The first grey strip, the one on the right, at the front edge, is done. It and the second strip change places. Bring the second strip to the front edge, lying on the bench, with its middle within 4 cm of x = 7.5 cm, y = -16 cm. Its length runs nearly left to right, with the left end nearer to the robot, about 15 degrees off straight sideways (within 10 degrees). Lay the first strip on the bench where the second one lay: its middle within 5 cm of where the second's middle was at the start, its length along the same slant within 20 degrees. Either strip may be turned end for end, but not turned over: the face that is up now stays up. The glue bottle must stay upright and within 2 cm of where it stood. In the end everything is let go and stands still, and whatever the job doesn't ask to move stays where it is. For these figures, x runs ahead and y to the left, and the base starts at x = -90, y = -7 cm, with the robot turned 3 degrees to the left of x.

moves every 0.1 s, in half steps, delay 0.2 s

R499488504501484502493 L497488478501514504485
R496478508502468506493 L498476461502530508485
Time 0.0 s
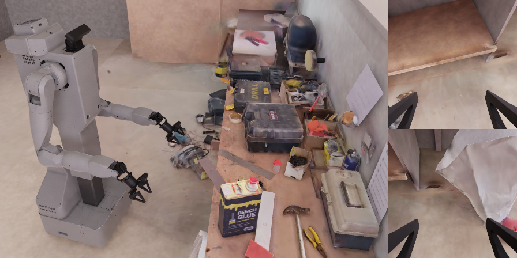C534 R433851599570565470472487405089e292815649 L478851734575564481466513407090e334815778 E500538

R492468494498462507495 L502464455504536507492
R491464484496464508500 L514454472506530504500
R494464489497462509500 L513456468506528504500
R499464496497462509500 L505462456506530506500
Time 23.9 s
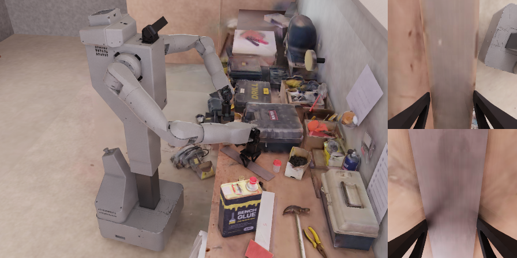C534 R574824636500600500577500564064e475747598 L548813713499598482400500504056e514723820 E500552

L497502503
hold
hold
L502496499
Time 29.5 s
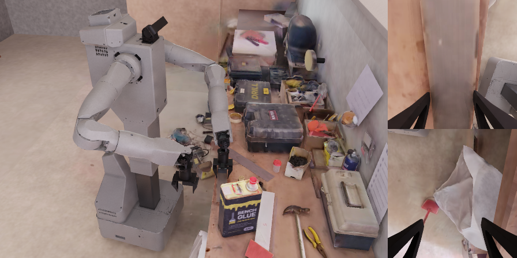C534 R485807565500600500598500481076e385713550 L533821604499598482401501511056e526727714 E500552

L496508499
L496502499
hold
hold
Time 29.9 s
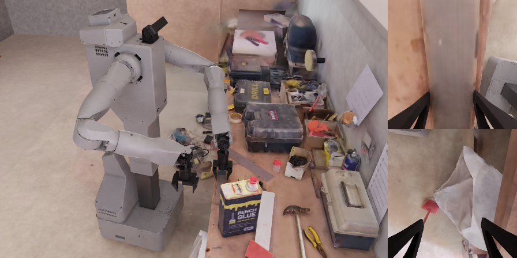C534 R485807566500600500598500481076e385713550 L533824605499599483401501511056e525729714 E500552

hold
L499498498498502501516
L499498498498502501516
L500498500500500500514
hold
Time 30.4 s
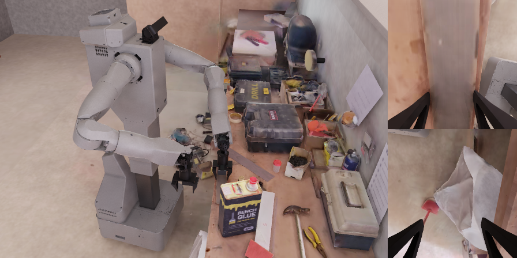C534 R485807566500600500598500481076e385713550 L533824604498598482401500511068e525729714 E500552

hold
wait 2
L501472502496500501500
L500446500492500501500
L482424516484500501500
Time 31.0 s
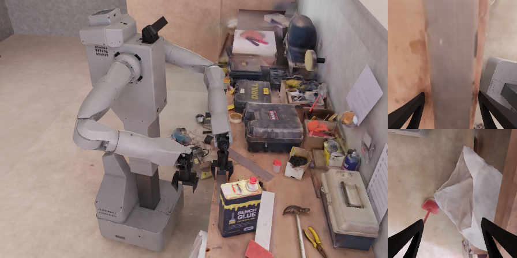C534 R485807566500600500598500481076e385713550 L532823604498598482401500512070e527728716 E500552

L474414536477498501500
L450424560478500505500
L441436572480500504500
L454468553489500506500
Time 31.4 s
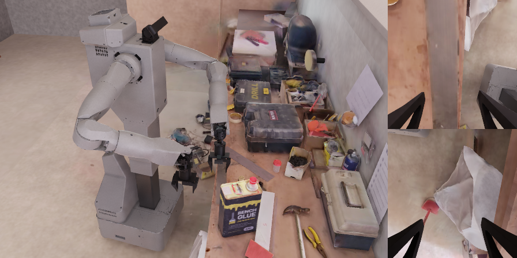C534 R485807566500600500598500481076e385713550 L526805608498594467401502512070e531727729 E500552

L478492528
L501502508
hold
hold
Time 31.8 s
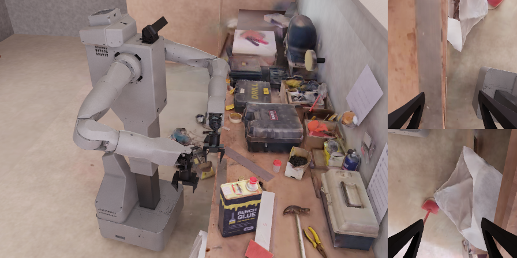C534 R485807566500600500598500481076e385713550 L521803614496593464401500512070e533728739 E500552

L501496497
hold
hold
hold
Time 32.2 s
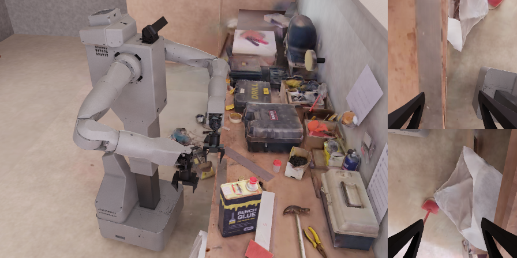C534 R485807566500600500598500481076e385713550 L521803614496593464401500511070e533728739 E500552

hold
hold
hold
hold
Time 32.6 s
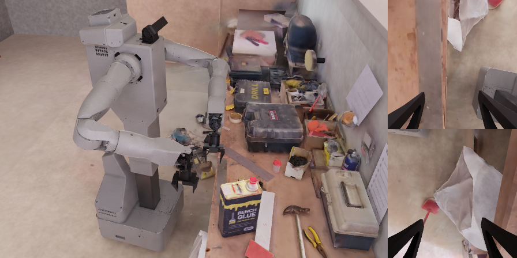C534 R485807566500600500598500481076e385713550 L521803614496593464401500512070e533728739 E500552

hold
hold
hold
hold
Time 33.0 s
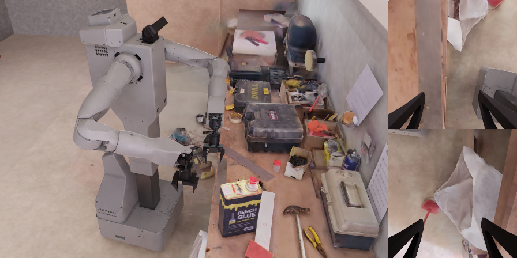C534 R485807566500600500598500481076e385713550 L521803614496593464401500512070e533728739 E500552

done
